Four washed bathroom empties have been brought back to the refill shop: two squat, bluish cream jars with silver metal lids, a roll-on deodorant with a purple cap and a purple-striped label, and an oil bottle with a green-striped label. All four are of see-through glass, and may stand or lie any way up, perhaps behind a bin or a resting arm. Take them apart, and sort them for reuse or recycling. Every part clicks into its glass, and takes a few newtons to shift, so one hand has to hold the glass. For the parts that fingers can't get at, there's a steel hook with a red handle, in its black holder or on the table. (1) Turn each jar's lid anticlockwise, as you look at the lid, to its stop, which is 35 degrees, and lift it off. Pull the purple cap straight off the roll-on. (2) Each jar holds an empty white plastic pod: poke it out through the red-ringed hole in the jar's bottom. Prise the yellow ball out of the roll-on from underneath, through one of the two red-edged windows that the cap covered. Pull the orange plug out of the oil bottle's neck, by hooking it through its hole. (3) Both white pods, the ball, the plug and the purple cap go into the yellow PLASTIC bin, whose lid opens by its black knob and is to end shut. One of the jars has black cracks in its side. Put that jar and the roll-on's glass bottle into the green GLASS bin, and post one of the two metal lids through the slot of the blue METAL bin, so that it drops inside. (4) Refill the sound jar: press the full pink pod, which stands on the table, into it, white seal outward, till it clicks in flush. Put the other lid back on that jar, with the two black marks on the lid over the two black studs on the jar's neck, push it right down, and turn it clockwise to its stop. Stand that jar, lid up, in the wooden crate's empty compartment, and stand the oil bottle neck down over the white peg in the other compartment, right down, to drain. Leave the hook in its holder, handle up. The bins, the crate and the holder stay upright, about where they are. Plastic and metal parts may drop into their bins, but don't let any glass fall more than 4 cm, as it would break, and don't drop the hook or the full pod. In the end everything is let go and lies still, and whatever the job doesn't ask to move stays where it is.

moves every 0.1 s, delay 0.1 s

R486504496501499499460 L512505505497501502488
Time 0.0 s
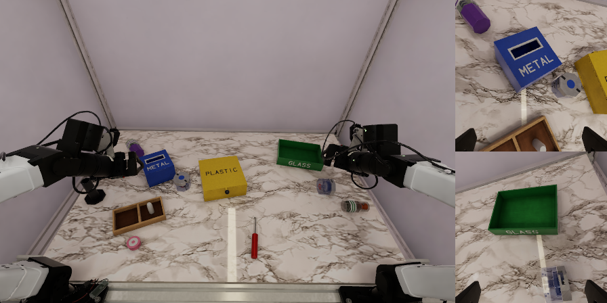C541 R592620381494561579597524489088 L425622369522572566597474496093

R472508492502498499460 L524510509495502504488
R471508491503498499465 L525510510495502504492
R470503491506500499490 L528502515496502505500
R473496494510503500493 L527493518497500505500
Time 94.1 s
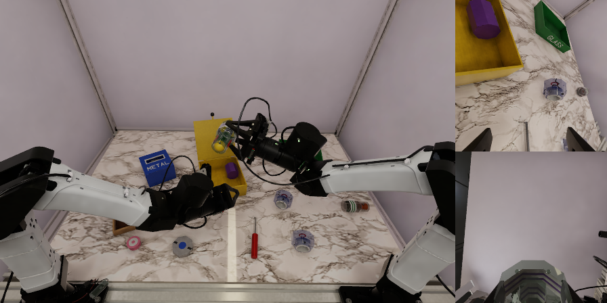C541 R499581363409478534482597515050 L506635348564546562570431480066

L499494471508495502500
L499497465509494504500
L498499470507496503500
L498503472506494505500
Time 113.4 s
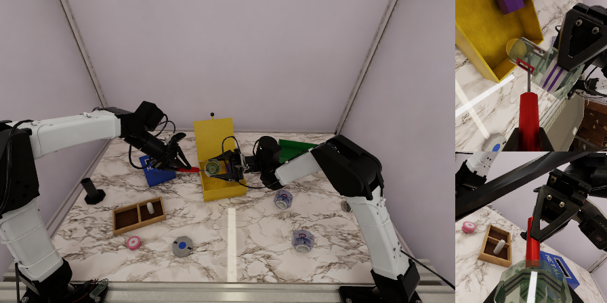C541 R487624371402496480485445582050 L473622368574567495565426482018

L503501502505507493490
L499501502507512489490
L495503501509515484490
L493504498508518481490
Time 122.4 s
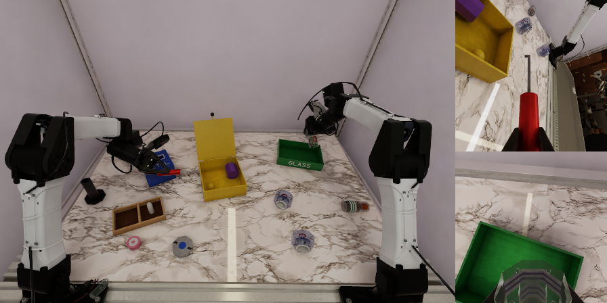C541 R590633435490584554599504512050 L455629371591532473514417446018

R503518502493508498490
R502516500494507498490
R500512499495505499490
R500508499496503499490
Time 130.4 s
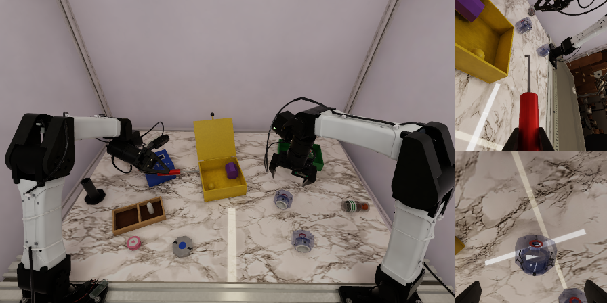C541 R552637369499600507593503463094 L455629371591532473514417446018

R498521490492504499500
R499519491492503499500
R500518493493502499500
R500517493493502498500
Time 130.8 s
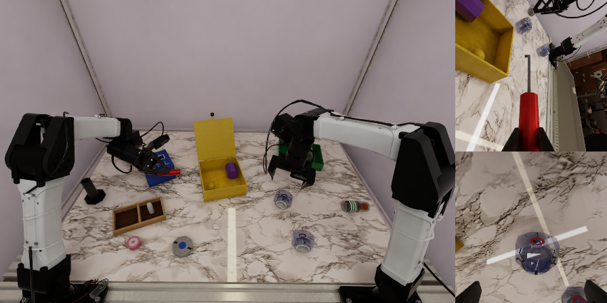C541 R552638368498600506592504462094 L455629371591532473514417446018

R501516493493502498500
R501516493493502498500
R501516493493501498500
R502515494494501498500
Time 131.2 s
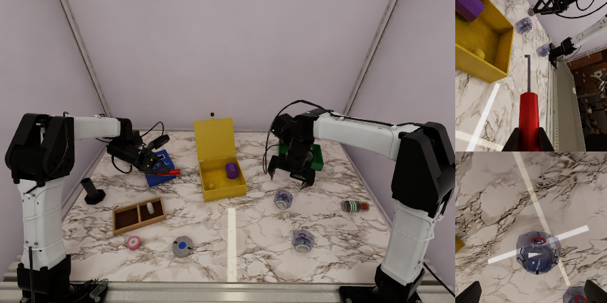C541 R551639367498600505592504461094 L455629371591532473514417446018

R502514495494501497500
R502509496496501498500
R501503497
R501498499
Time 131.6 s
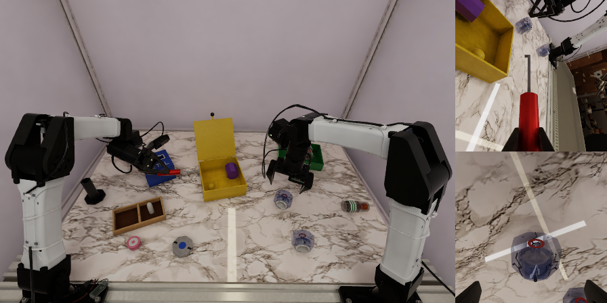C541 R552642367500600501592501460094 L455629371591532473514417446018

R501497500
R501497500
R501497500
R501497500
R501497500
R500498500
R500498500
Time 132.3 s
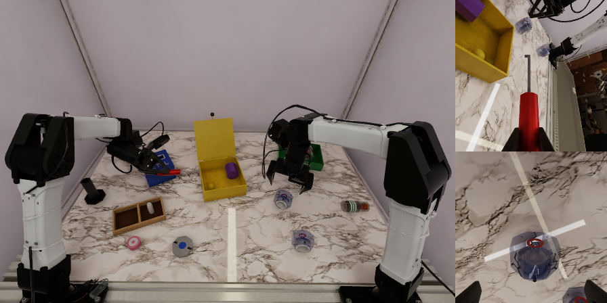C541 R552642366500600500592500460094 L455629371591533473514417446018

R500498501
R500498501
R500498501
R500498501
R500498501
R500498501
R500498501
R500498501
R500506503502502501500
R500514505503505502500
R500522505503504502500
R498527505503504502500
R496528507504502502500
R496529508503502502500
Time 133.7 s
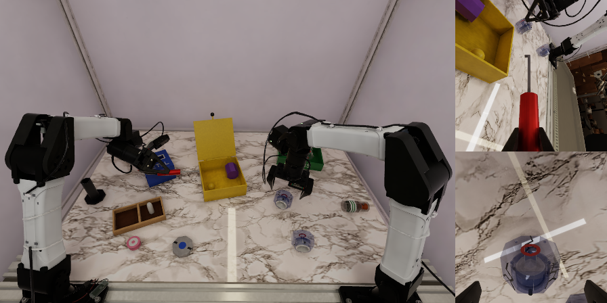C541 R552649365500600500591500458094 L455629371591533473514417446018

R498531504501502501500
R500534501499502499500
R501529500
R500524500
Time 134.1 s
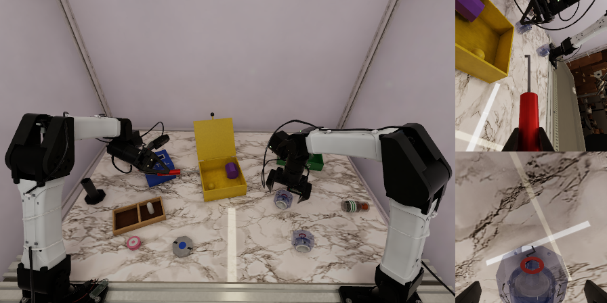C541 R552654365499600501590501457094 L455629371591533473514417446018

R500518502
R500515501
R501515501
R501515500
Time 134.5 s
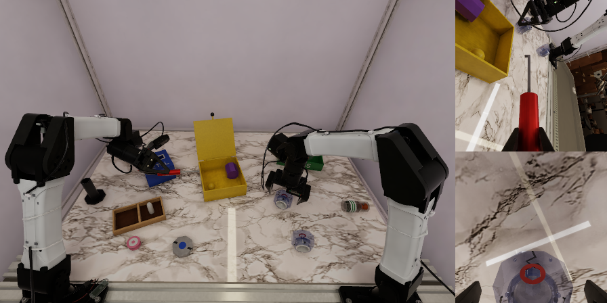C541 R552656366499600501590501457094 L455629371591533473514417446018

R501513499498500499460
R501509499499500499460
R501503500500500500460
R500501500501500500460
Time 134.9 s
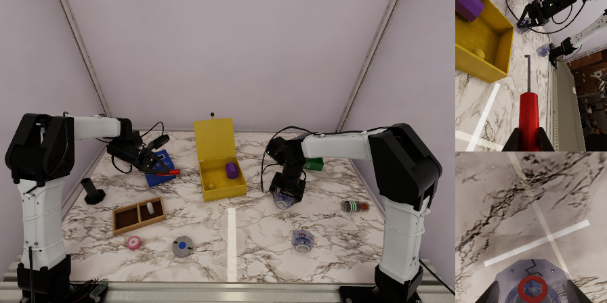C541 R552658365500600500590500457061 L455629371591533473514417446018

R500501500501500500460
R500501500500500500460
R504498496498500499490
R507496492496500497490
R503483496499500499490
R500471501501500500490
R498466502504495502490
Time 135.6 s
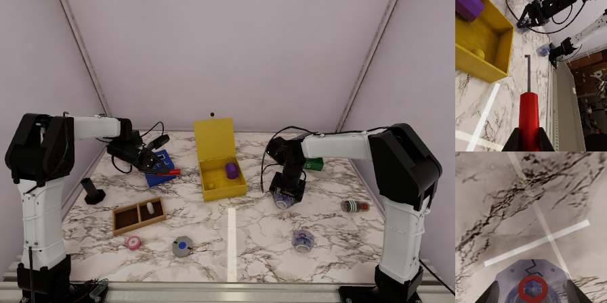C541 R552658365500600499590499457061 L455629371591533473514417446018

R496463503507491503490
R492460506512485505490
R489456508516480507490
R486456509518476507490
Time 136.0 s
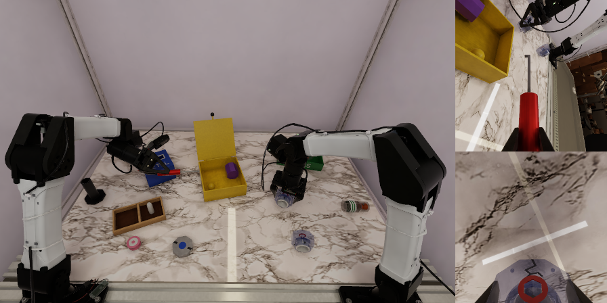C541 R552653365499600502593502463061 L455629371591533473514417446018

R484460509518474507490
R481464512519473507490
R480466514520473507490
R478466515520473508490
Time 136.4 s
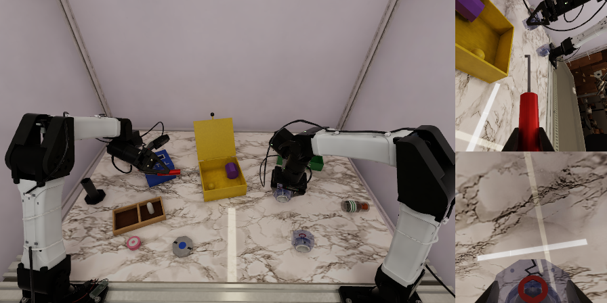C541 R548648366492599514599510487061 L455629371591533473514417446018

R475464516521473508490
R473463517522473509490
R472464517522473509490
R471464516522472510490
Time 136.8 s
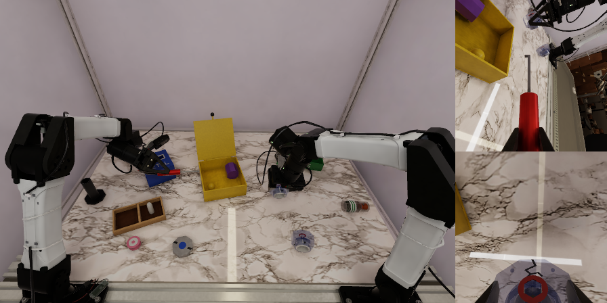C541 R545645368485597522599514507061 L455629371591533473514417446018

R469463517522472511490
R467462517523472511490
R465461517523472512490
R464460517524471512490
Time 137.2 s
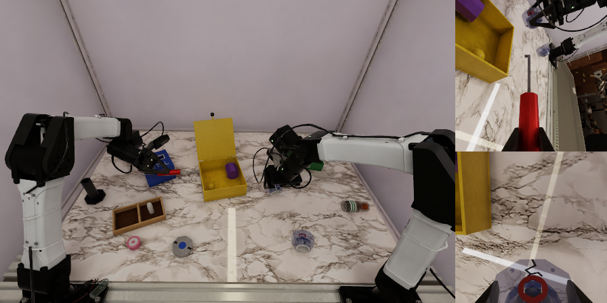C541 R539644371475592529593515533061 L455629371591533473514417446018

R464460517524471512490
R464459518524471512490
R464458518524471513490
R463458518525471513490
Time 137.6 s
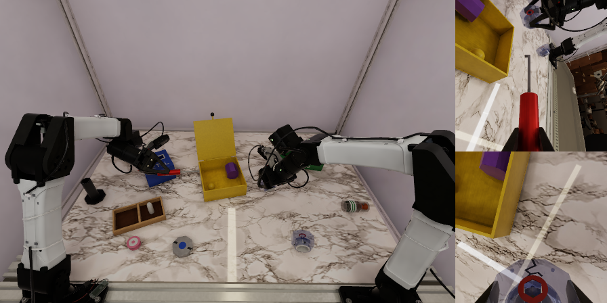C541 R534642373465588532584515552061 L455629371591533473514417446018

R463460518524471513490
R464462517524471513490
R463464517524471513490
R462467517524470512490 L494499498497496502490
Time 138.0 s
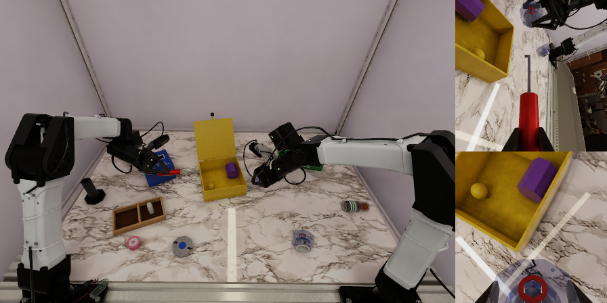C541 R526638375451580533567510574061 L455629371591533473514417446018

R463472517523470512490 L488497497494492504490
R463474516522470511490 L489494494490487506490
R463471517523471512490 L492485494490483507490
R463466519524471514490 L502477495491481508490
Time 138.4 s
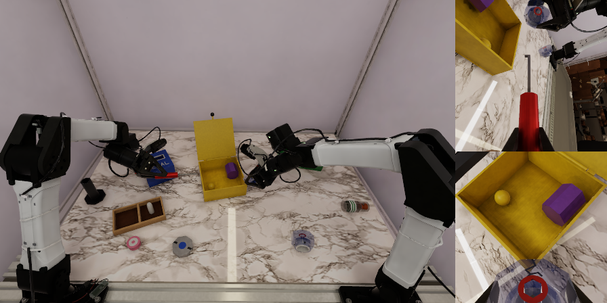C541 R520642376442577527547505588061 L452629368592535480524412458018

R461460522525471515490 L509474498491480508490
R459457524526470516490 L515477501489479508490
R458459523526470516490 L519481503488478508490
R456462522527469516490 L523482504487478508490
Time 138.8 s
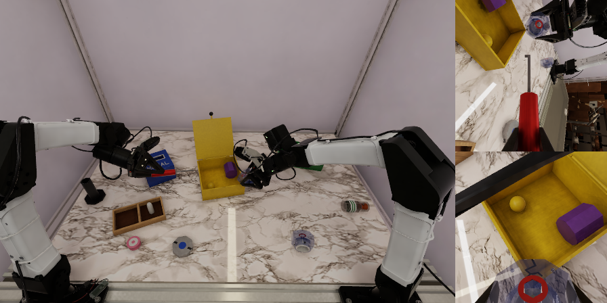C541 R515642379433571522529498596061 L454624366591540491536411472018

R459465517525469515490 L523481505487477508490
R461465516525469515490 L524479507488477508490
R462465515524469515490 L524479507488476508490
R461465513524469516490 L524480506487476508490
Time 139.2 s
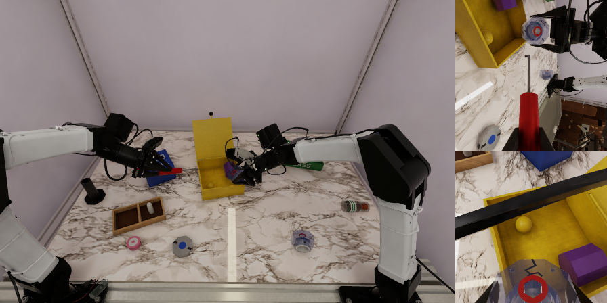C541 R506644382425565512503486599061 L462619364587549502549413496018

R461464511524469516490 L524481506488475508490
R462466509523469515490 L523482507488474508490
R462468507521468515490 L524480509490474508490
R462471505520468514490 L524476513491474507490
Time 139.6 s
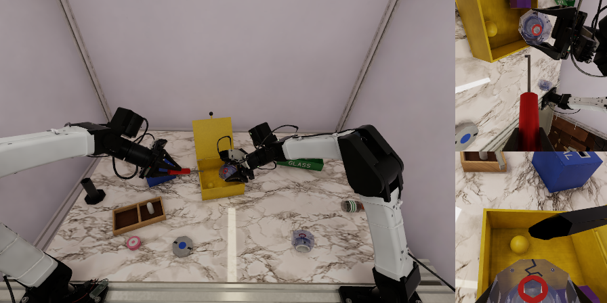C541 R498644386420559504485473595061 L468619362581559507557420518018

R464474502518469513490 L523472516494475506490
R473474498515475512490 L516475515497479504490
R476473495513477512490 L514484515496480504490
R477471492511479511490 L512491514494481505490
